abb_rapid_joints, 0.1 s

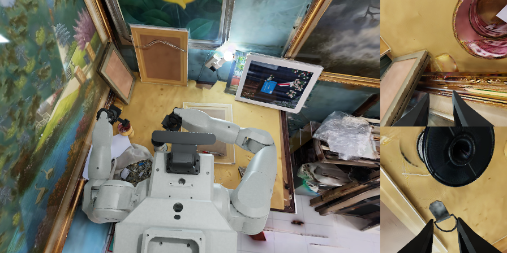R joints -58 -24 80 100 30 -6 74, 492 130 173, 11 28 -95, 37 88 30, 27. L joints 0 29 11 -105 -72 -29 71, 572 461 175, 57 7 -82, -74 48 -47, 27. Camera -123 -29 1325, 49 3 -87, 7 -100 1
T_ROB_R: MoveAbsJ [-58.0,-23.9,79.8,100.2,29.9,-6.5,73.9], vmax, fine, tool0;
T_ROB_R: g_MoveTo 27.3;
T_ROB_L: MoveAbsJ [0.4,29.3,11.0,-105.4,-72.0,-28.5,71.2], vmax, fine, tool0;
T_ROB_L: g_MoveTo 27.0;

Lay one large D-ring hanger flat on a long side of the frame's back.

T_ROB_R: MoveAbsJ [-58.4,-24.5,79.2,96.3,28.9,-4.7,73.8], vmax, fine, tool0;
T_ROB_R: g_MoveTo 22.2;
T_ROB_L: g_MoveTo 27.9;
